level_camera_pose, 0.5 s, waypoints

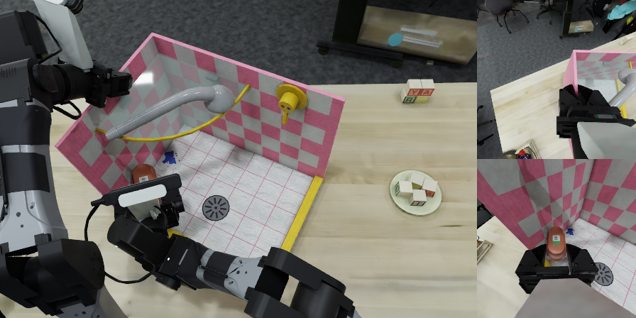R -266 756 358, -31 36 88, 95 6 31, 57. L -264 532 495, 35 65 67, 88 0 -47, 8. Camera 843, -7 87 49, 100 7 0
R434689340469536588595506531057 L434633374535565567588500453008

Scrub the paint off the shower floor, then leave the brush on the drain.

R435697339472539588595501530044 L435632374536564568588500453000
